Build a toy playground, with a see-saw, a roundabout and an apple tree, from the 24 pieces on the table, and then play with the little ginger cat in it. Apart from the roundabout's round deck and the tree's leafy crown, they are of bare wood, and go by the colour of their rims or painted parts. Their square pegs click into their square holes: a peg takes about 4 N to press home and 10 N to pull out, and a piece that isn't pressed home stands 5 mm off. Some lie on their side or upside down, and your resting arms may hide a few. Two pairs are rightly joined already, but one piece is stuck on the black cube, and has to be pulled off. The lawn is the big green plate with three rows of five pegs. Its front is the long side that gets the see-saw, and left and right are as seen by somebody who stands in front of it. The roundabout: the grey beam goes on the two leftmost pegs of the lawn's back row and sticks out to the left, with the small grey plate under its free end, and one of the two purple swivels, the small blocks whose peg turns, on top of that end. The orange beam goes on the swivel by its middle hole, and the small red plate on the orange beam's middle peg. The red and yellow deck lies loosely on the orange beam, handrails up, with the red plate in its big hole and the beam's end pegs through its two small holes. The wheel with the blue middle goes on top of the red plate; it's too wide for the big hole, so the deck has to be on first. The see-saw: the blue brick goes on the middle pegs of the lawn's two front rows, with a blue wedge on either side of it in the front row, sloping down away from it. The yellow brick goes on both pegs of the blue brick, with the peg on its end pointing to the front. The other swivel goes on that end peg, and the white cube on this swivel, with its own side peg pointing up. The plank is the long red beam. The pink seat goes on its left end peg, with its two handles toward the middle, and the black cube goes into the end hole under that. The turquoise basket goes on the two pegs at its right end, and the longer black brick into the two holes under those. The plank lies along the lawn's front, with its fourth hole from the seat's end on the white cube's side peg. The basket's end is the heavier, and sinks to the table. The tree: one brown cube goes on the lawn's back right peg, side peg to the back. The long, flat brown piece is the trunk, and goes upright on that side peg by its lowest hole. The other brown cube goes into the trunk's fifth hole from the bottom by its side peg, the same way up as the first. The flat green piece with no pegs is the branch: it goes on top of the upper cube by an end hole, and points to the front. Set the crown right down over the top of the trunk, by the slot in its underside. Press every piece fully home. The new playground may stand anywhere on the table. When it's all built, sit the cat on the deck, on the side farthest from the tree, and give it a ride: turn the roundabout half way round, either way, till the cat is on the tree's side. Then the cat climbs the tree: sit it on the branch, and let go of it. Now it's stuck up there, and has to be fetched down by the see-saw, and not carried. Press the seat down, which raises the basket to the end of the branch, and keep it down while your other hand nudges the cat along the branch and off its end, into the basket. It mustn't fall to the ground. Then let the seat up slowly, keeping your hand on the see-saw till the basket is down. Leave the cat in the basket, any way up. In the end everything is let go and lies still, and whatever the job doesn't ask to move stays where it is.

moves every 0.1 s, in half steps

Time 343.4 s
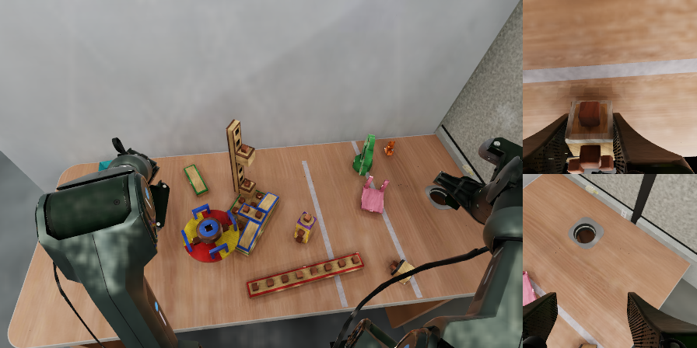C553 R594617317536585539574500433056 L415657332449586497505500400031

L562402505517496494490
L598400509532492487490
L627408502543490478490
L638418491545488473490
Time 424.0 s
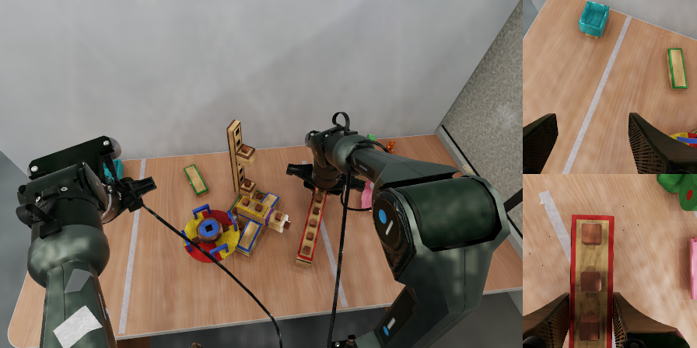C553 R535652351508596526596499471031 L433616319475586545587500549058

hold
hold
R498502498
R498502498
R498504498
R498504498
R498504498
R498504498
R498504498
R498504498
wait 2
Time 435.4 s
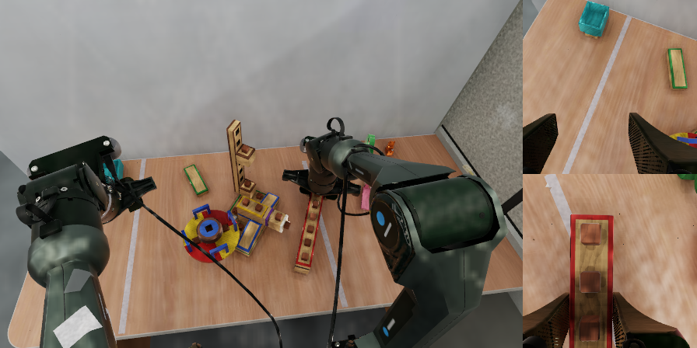C553 R533654349507597524597499474031 L433616319475586545587500549059

R500504498
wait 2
R500510496496500500490
R501518494
R501522492494502499490
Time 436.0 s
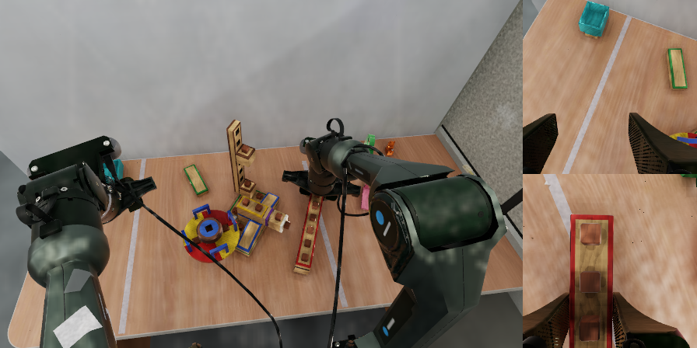C553 R533654349507597524597499474031 L433616319475586545587500549059

R503528488492502499490
R504534486490502499490
R504540482490502499490
R506538481490500499490
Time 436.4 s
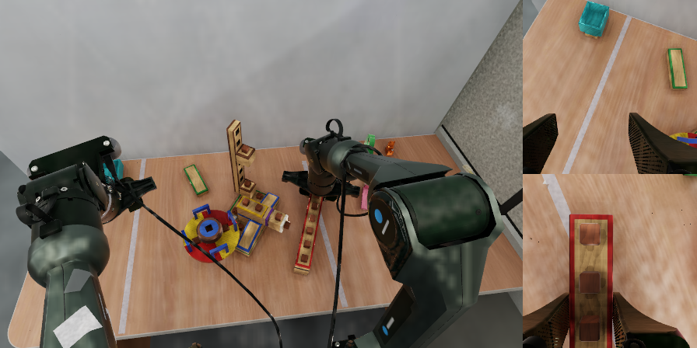C553 R533655349507597524597499474031 L433616319475586545587500549059

R506534479490500499490
R504534484490500499490
R501534488490500499490
R501532490490502499490
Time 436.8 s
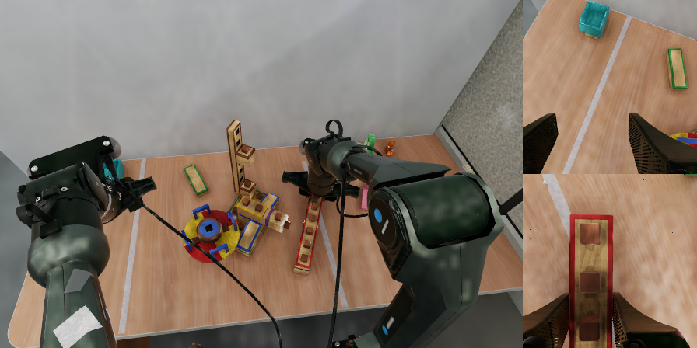C553 R533655349507597524597499474031 L433616319475586545587500549059

R499532490490502499490
R497530488490500499490
R498530484490500499490
R502530480490502499490
R505530476490502499490
R504530478490502499490
R504530482490502499490
R503520488494500499490
R501512494498500500490
R500504498500500500490
R500496504504498502490
R500498504
hold
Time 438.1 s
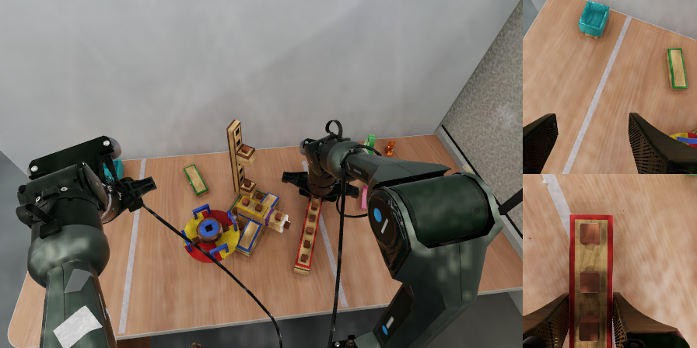C553 R533656349507597524597499474031 L433616319475586545587500549059

hold
hold
hold
hold
hold
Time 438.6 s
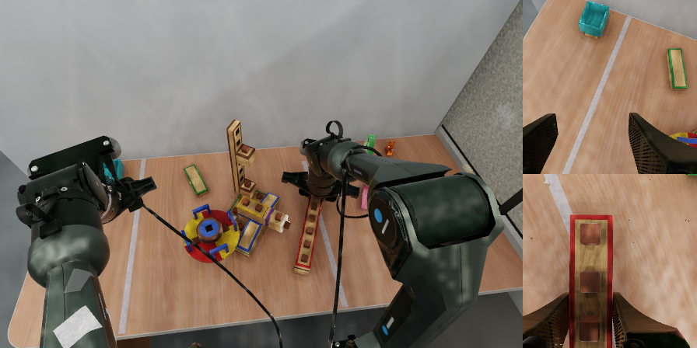C553 R532656349506597525597500475031 L433616319475586545587500549059

hold
hold
R500500502500500500519
R500500502500500500519
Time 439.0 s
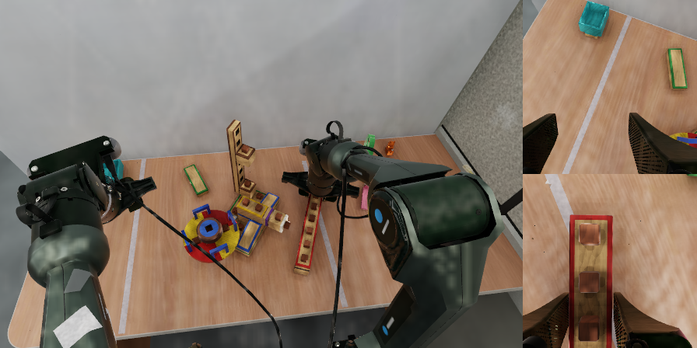C553 R532656349506597525597501475040 L433616319475586545587500549059

R500500502500500500516
hold
R503500494
R503500494
R502500496
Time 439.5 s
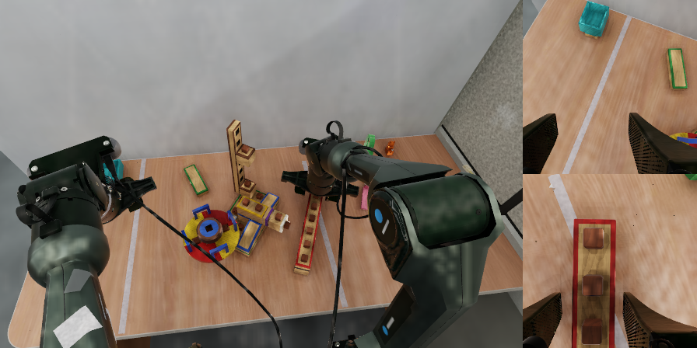C553 R532655350505596526597501475049 L433616319475586545587500549059

R501488492
R499474490
R509448491500502498500
R519426496
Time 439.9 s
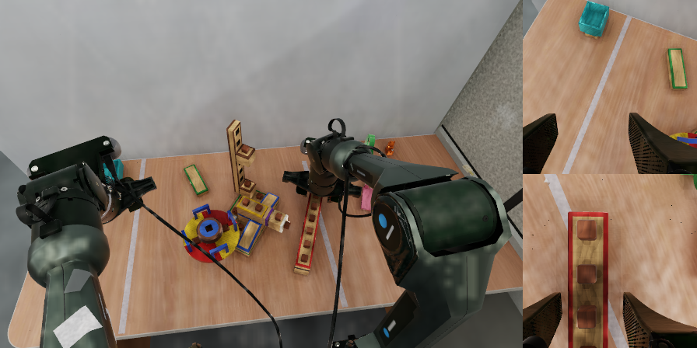C553 R533652348507597524597500474049 L433616319475586545587500549059

R558420506502502500525
R593424512502500500525
R621454513502500500513
R630480508
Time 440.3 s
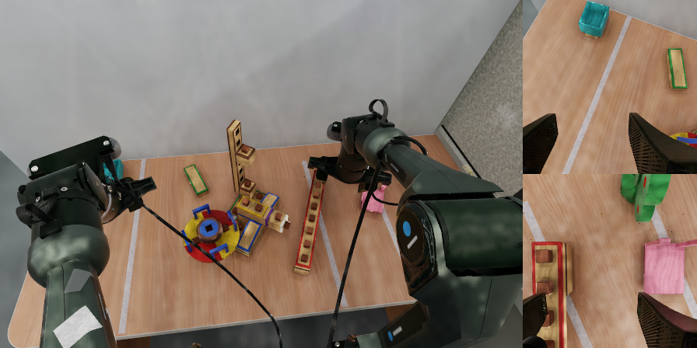C553 R548643349507597523596500473074 L433616319475586545587500549059

R618512503
R604530503
R578542506506496499500
R558550504
